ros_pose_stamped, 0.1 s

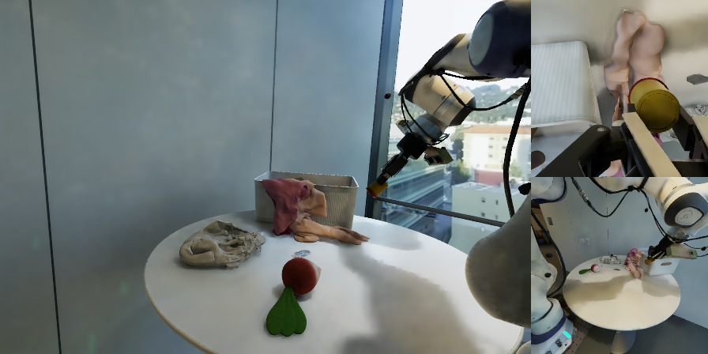R 442 -381 197, 43 42 -80, -54 83 14, 36. Camera 32 486 331, 73 -66 -15, -67 -74 4
pose: {position: {x: 0.4424, y: -0.3810, z: 0.1971}, orientation: {x: -0.251, y: 0.915, z: 0.153, w: 0.278}}
gripper: {position: 0.0358}

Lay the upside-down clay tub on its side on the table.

pose: {position: {x: 0.4179, y: -0.3664, z: 0.1832}, orientation: {x: -0.294, y: 0.881, z: 0.165, w: 0.333}}
gripper: {position: 0.0000}
